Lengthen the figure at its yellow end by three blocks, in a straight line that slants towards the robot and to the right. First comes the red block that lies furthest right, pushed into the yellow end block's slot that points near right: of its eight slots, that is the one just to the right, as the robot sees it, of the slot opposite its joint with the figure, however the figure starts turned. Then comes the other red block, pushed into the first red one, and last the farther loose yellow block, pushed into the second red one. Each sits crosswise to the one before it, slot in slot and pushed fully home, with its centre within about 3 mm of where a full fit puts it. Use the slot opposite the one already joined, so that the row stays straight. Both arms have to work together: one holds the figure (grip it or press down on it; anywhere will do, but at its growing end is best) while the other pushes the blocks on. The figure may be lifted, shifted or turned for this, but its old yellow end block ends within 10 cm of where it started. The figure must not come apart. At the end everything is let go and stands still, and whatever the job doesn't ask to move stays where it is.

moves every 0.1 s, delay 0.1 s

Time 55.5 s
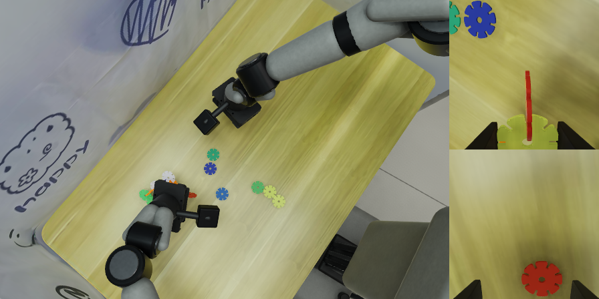C578 R508705311496599489435506576047e573596313 L478698263520592534484537408031e501619175

R509514511503498500500 L489505493492501504490
R510516512503498500500 L489505492490501504490
R510516515504498501500 L490505493490501504490
R508512511503499501500 L490503494493501503490
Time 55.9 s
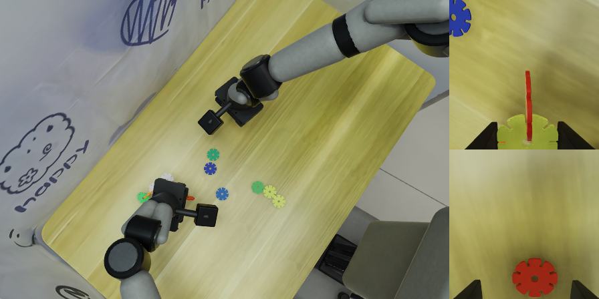C578 R509708314495599491433503574047e573598313 L476700262518595525481528406031e500619177

R509513510 L490505493491502504490
R508514509502500499500 L487508490487502505490
R507514507 L488508491488502505490
R507511504 L491507495492502504490
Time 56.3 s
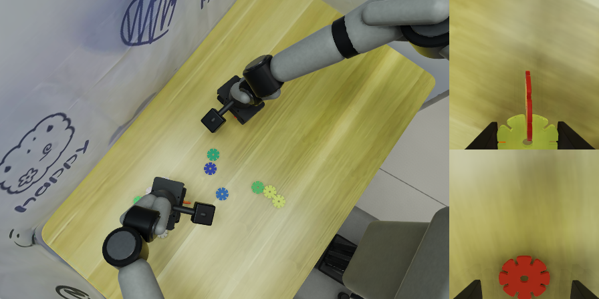C578 R510712316493600493432500573047e573600314 L474703259514598512477515404031e500619182

R505508502 L491508494493501503490
R504506502 L491509493493501503490
R504506502 L492509493494501503490
R504505502 L493506495496500502490
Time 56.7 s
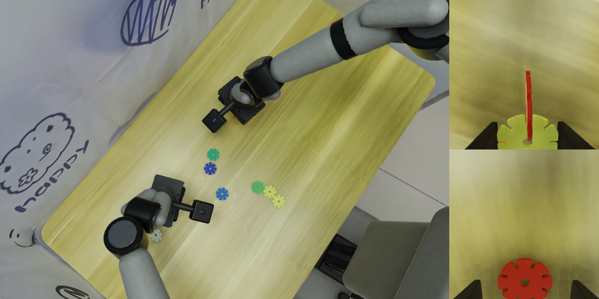C578 R511714317494600494432500573047e573602314 L472707258511599501474504404031e499621187

R504504502 L494505495497499501490
R504504503 L494506495
R504503503 L493506495
R504503502 L494507495
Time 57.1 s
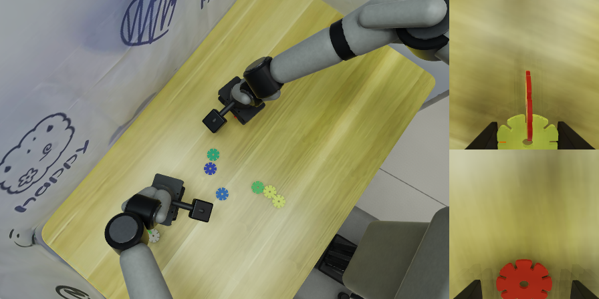C578 R511715317494600494432500573047e573602314 L471709258510600499473501404031e499622188

R502502501 L494506496
L494505497
L495504498499499501490
L494504498
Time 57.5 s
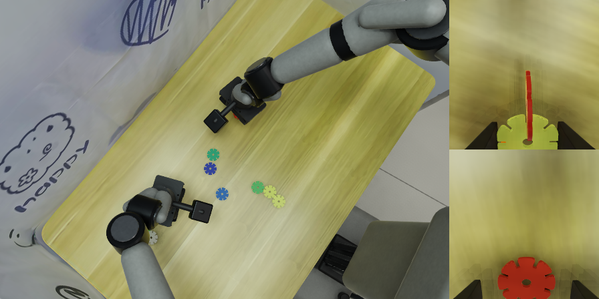C578 R511716317494600494432500573047e573602314 L471711257510599497473500404031e499623189

L494504498
L494505497
L495505496
L495505497
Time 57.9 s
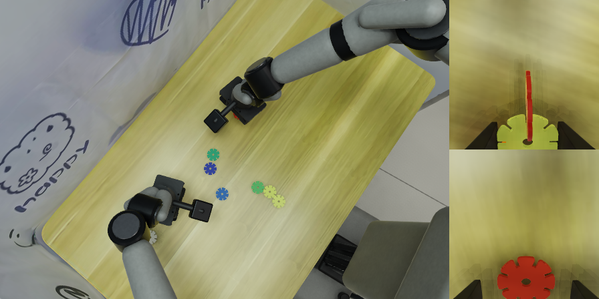C578 R512716318494600494432500573047e573602314 L471713258509599496472499404031e499624190

L494504497
L494503497
L495502497
L495502498
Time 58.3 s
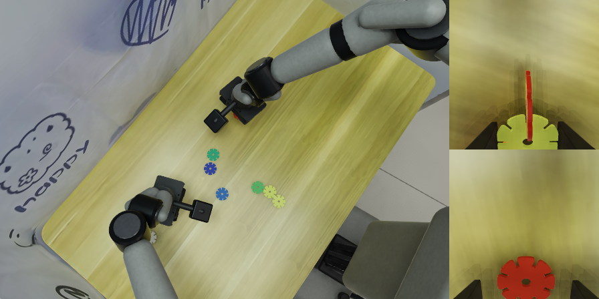C578 R512716318494600494432500573047e573602314 L471715257510599496472499404031e499625191

L495502498500499501524
L495501498500499501524
L494500498500499501521
L494500497
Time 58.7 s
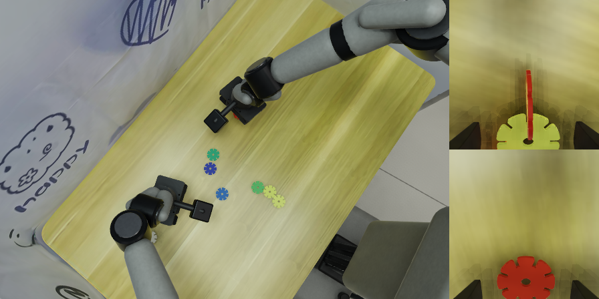C578 R512716318494600494432500573047e573602314 L471715258509599496472499404052e500625191

L494499497
L495499497
L496500497
L497500498
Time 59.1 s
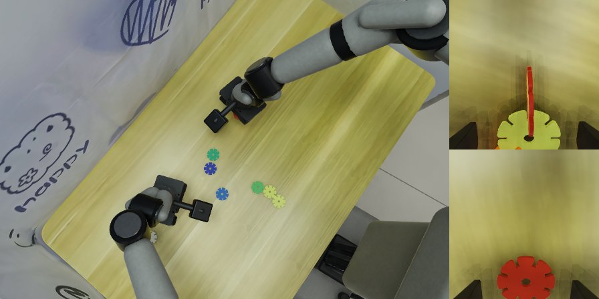C578 R512716318494600494432500573047e573602314 L471715258509600497472499404053e500626191

L497499499
L498500499
hold
hold
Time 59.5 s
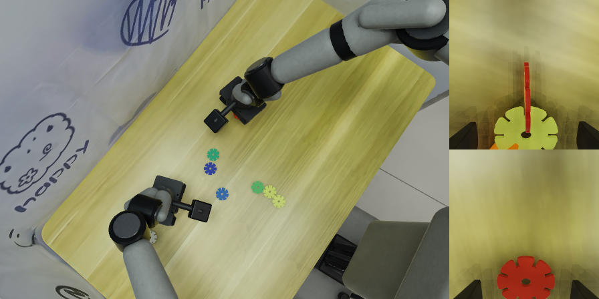C578 R512716318494600494432500573047e573602314 L470715257509600497473499404053e499625191

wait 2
R501502501 L502499499501500501500
R502504502501499500500 L504498499
R503504502 L505498498500500502500
R501503500 L506499499
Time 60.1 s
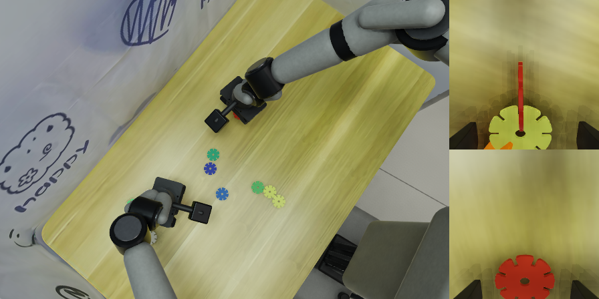C578 R512716318494600495432500573047e573603314 L470715257508600498473500404053e499625190

R499502500 L507499499501501502500
L505498499
R498501498 L506498499500500502500
R498501498 L504498499
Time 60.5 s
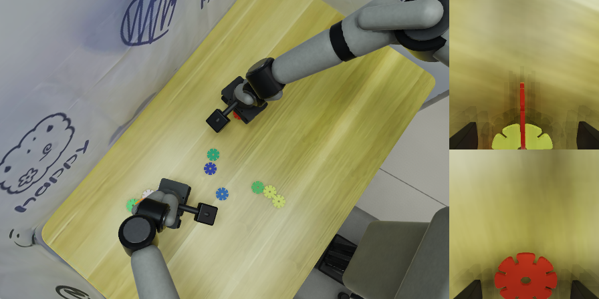C578 R513718319495600495431500573047e573603314 L473715256506600498473500404053e500624186

R498501498 L506498499500501502500
R498501499 L504498498
R498500499 L505498498501501502500
L505498499
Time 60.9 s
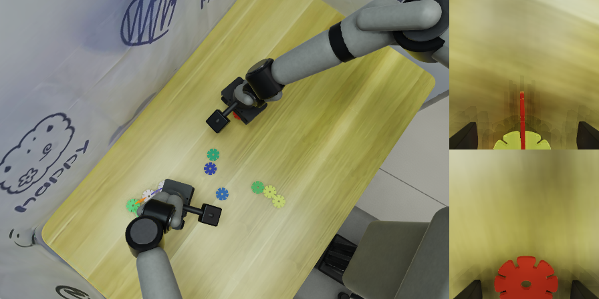C578 R513718319495600495431500573047e573604314 L474714256503600499473500404053e500623184

R499500499 L506498499500501502500
R498501499 L503499500
R499503499
R499503499
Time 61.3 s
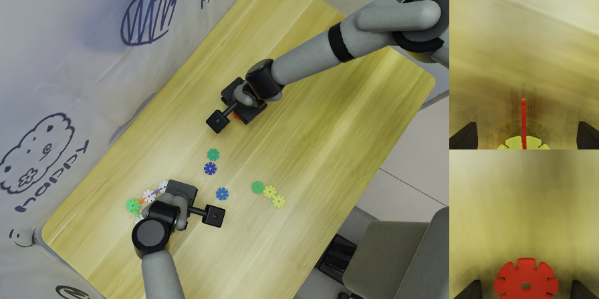C578 R513718319495600495431500573047e573604314 L476714256501600499472500404053e500622183

R499502499
R500502499
R500502499
R500502499
R500502499
R500502499
R500502499
R500502499500500500495 L500500501
R499502499500500500495 L499500502
R499502499500500501494 L498500502500500500460
R499501499500500501494 L499499502501501500460
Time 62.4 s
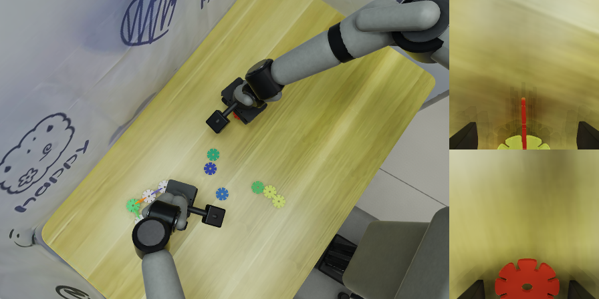C578 R513719318495600495431500573044e573604314 L476714256501600499472500404046e500622183

R499501499500500501495 L499500500500500500461
R499500499500500501494 L499500499500500500482
R500500499500500501494
R500500500500500501494
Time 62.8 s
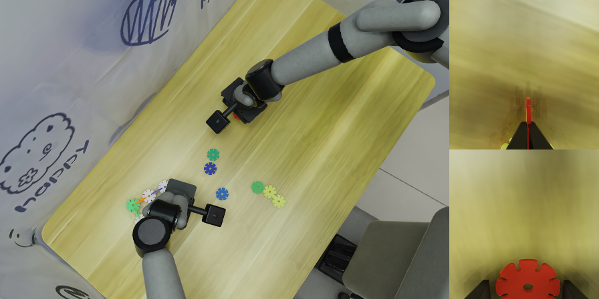C578 R513719318495600495431500573036e573604314 L476714256501600499471500404001e500622183

R500499500500500501494
R499500499500500501494
R500500499500500500494
R501500499499500500495
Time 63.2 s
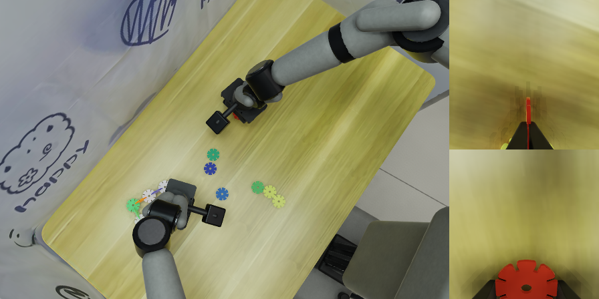C578 R512718318494600496431499572032e573604314 L476714256501600499471499404001e500622183

R501500500499500500495
R501497499499500500507 L500497501
R501494499 L500494501
R501487499 L500486501
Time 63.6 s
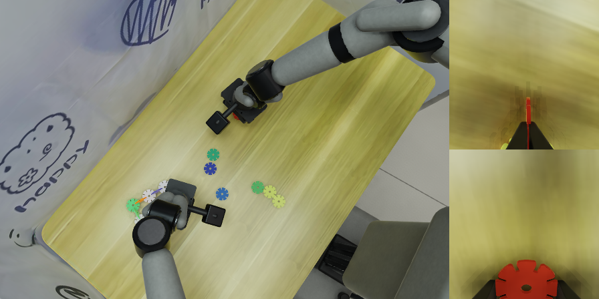C578 R512718318494600495431499572032e573604314 L476714256501600499471499404001e500622183

R502482499 L500481500
R501477497495503499500 L502477500503500498500
R504479494491505497500 L504476501505499496500
R503482489487507497500 L507480502509498494500
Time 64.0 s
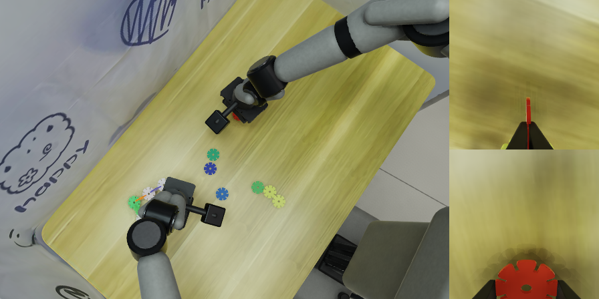C578 R512713316493600493430501572032e574600315 L476707257502600501471502404001e500619181

R501484484484507498500 L508482505513498493500
R502487483484507498500 L510487504513499492500
R503490485485507498500 L509490503512498492500
R502491487487506498500 L510494503510499493500
